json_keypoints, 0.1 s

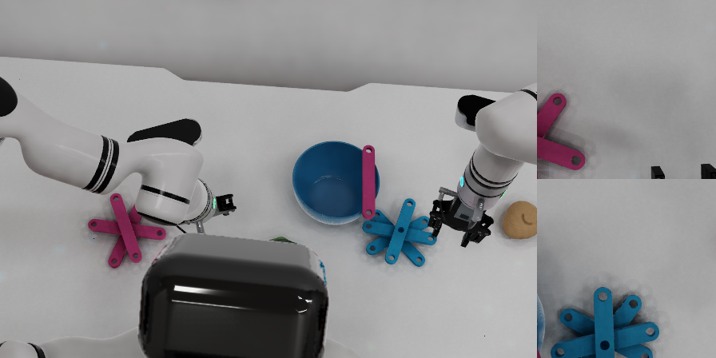R 359 -276 111, -1 1 -100, -28 -96 0, 39. L 366 99 95, 34 -3 -94, 32 -94 15, 37. Camera -74 -33 1055, 47 4 -88, 9 -100 0
{"right": {"points": [359.7, -276.9, 230.8, 367.3, -248.0, 110.9, 350.8, -304.5, 110.7]}, "left": {"points": [325.5, 102.4, 207.8, 375.5, 72.0, 99.2, 357.3, 125.7, 90.9]}}

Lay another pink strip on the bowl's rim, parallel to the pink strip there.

{"right": {"points": [359.8, -276.9, 230.8, 367.3, -248.5, 110.9, 350.9, -304.2, 110.8]}, "left": {"points": [323.7, 124.2, 204.9, 372.8, 97.8, 94.6, 352.3, 152.2, 88.0]}}
